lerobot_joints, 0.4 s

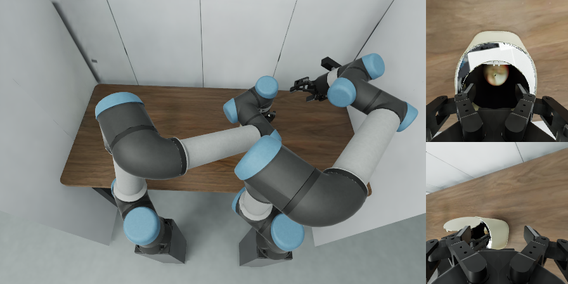R joints -220 -95 103 -94 -57 -34, 507 -325 270, 31 45 -84, -4 -87 -48, 85. L joints -238 -75 99 -123 -80 134, 474 -170 137, 23 -5 -97, 18 98 0, 65. Camera -151 9 1010, 50 1 -87, 4 -100 1
{"right_j1.pos": -220.1, "right_j2.pos": -95.5, "right_j3.pos": 102.5, "right_j4.pos": -93.5, "right_j5.pos": -56.8, "right_j6.pos": -34.4, "right_grip.pos": 100, "left_j1.pos": -237.8, "left_j2.pos": -74.8, "left_j3.pos": 98.5, "left_j4.pos": -123.1, "left_j5.pos": -80.2, "left_j6.pos": 133.6, "left_grip.pos": 77}

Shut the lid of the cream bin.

{"right_j1.pos": -217.9, "right_j2.pos": -96.0, "right_j3.pos": 103.4, "right_j4.pos": -95.4, "right_j5.pos": -56.7, "right_j6.pos": -31.7, "right_grip.pos": 100, "left_j1.pos": -238.5, "left_j2.pos": -79.1, "left_j3.pos": 95.6, "left_j4.pos": -115.8, "left_j5.pos": -80.0, "left_j6.pos": 132.9, "left_grip.pos": 77}
